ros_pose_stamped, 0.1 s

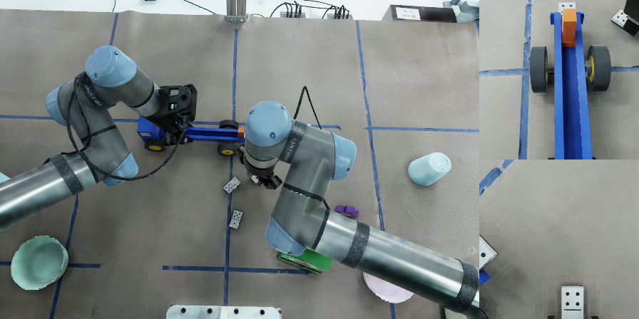R 438 -70 27, 0 0 -100, -72 -70 0, 36. L 549 115 42, 0 -35 -94, -100 1 -1, 33. Camera 195 -22 807, 35 0 -94, 2 -100 1
right_pose: {position: {x: 0.4379, y: -0.0700, z: 0.0272}, orientation: {x: -0.921, y: 0.390, z: 0.000, w: 0.002}}
right_gripper: {position: 0.0362}
left_pose: {position: {x: 0.5486, y: 0.1150, z: 0.0424}, orientation: {x: 0.691, y: -0.701, z: 0.126, w: 0.122}}
left_gripper: {position: 0.0333}

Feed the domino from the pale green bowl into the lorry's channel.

right_pose: {position: {x: 0.4369, y: -0.0700, z: 0.0212}, orientation: {x: -0.921, y: 0.390, z: 0.000, w: 0.000}}
right_gripper: {position: 0.0359}
left_pose: {position: {x: 0.5485, y: 0.1151, z: 0.0424}, orientation: {x: 0.690, y: -0.702, z: 0.125, w: 0.122}}
left_gripper: {position: 0.0000}
